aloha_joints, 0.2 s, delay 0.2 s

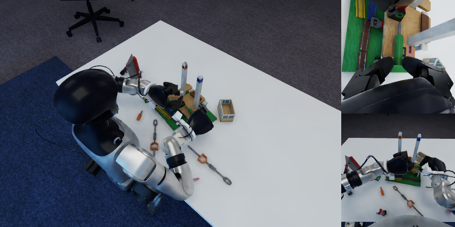R joints -18 -38 39 -42 -33 72 -9, 322 -111 99, 53 43 -73, 84 -12 53, 13, tips -12 74 127, -12 95 125, -49 43 59. L joints -52 46 -64 -6 98 8 37, 336 -16 147, 89 -39 -23, -40 -92 1, 12, tips 5 72 124, 7 91 130, 46 40 57. Camera -106 -358 794, 43 39 -81, 67 -74 0
[-0.906, 0.801, -1.120, -0.105, 1.710, 0.138, 0.650, 0.13, 0.005, 0.072, 0.124, 0.007, 0.091, 0.130, 0.046, 0.040, 0.057, -0.321, -0.659, 0.679, -0.730, -0.572, 1.249, -0.153, 0.13, -0.012, 0.074, 0.127, -0.012, 0.095, 0.125, -0.049, 0.043, 0.059]

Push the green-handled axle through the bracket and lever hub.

[-0.944, 0.815, -1.188, -0.099, 1.673, 0.183, 0.650, 0.00, 0.005, 0.072, 0.124, 0.007, 0.091, 0.130, 0.046, 0.040, 0.057, -0.323, -0.618, 0.727, -0.715, -0.607, 1.264, -0.202, 0.00, -0.012, 0.074, 0.127, -0.012, 0.095, 0.125, -0.049, 0.043, 0.059]
